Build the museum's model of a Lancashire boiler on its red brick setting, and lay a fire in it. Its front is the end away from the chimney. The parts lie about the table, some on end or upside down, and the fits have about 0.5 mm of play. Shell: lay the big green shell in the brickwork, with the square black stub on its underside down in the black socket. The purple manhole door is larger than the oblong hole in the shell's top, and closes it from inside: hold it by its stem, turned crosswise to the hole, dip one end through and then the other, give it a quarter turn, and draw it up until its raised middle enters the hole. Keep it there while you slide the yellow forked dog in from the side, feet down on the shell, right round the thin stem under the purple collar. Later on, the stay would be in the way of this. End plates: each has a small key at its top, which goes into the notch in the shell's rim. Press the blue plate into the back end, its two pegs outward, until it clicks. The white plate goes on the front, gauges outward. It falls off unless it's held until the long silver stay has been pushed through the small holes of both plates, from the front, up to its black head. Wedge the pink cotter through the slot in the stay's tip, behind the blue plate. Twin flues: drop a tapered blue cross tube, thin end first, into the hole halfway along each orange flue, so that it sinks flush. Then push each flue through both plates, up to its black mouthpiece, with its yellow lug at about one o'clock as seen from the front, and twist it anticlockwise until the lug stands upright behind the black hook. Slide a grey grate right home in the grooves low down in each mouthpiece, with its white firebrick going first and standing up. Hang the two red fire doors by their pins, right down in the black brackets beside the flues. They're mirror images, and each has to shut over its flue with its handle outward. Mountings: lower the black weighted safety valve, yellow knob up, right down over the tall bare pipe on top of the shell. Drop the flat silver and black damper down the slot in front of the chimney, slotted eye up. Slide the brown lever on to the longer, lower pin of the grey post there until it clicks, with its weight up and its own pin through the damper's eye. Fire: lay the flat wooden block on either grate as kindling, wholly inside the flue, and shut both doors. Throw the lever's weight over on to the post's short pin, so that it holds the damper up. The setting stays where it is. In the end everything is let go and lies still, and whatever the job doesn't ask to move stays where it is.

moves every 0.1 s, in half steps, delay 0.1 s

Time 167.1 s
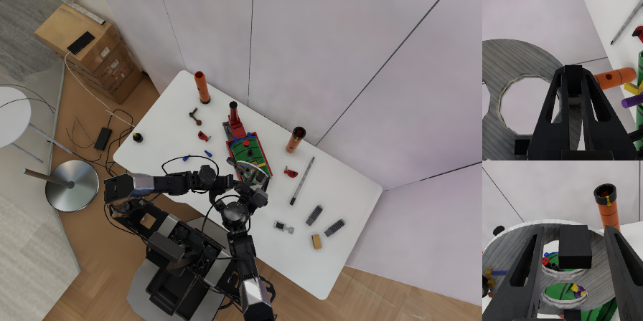C575 R518729296546517587581532451045 L507758292594535500465594500012

hold
hold
R500502500497500500460
R500502500499500498460
R500500500500500500469
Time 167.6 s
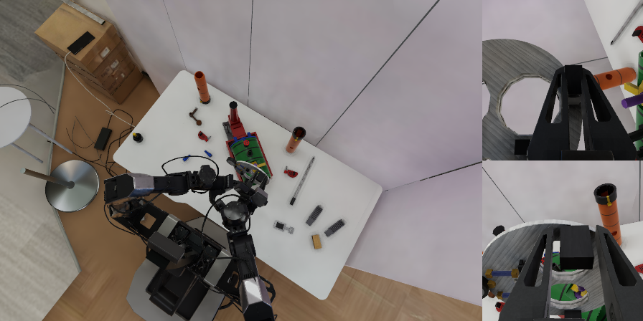C575 R518729296546518587581531450026 L507758292594535500465594500012

R500502500500500500481
R500502500500500500481
R500502500500500500481
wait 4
L499500498500500500514
L499500498500500500514
L500500500500500500511
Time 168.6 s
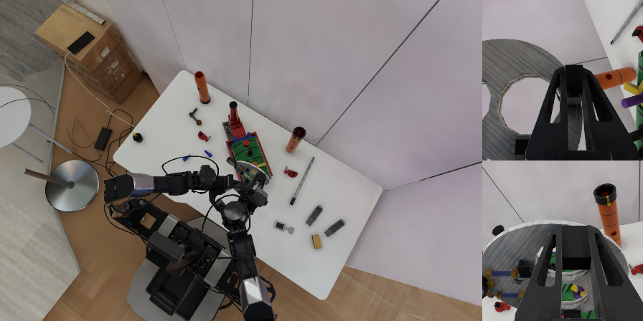C575 R518729296546518587581531450020 L507758292594535500465594500018

hold
R502496499
R502494499
R502496499
R499496498
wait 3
L484494502
L470490503
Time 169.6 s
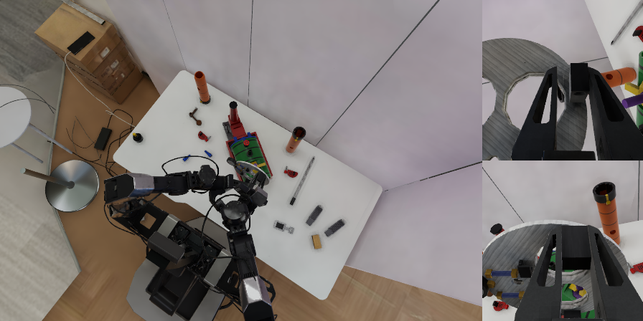C575 R519730297546518587581530450020 L507758292594535500465594500024

L460484502
L460484502
L461486504
L460486502
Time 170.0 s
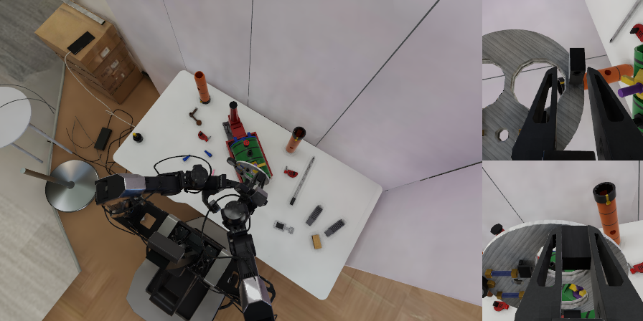C575 R519730297546518587581530450020 L500755291594535499465594499024

L474490502
L488496501
hold
L498504501
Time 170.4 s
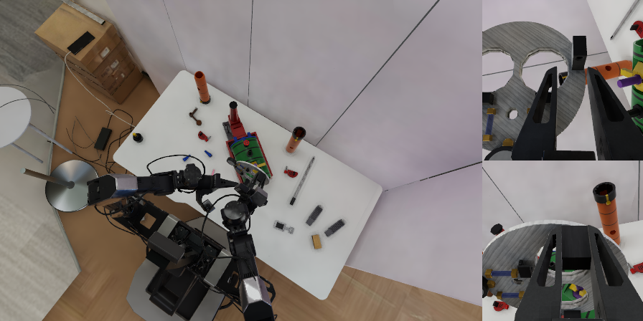C575 R519730297546518587581530450020 L496753291594534500466594499024

L498504501
L500504503
hold
hold
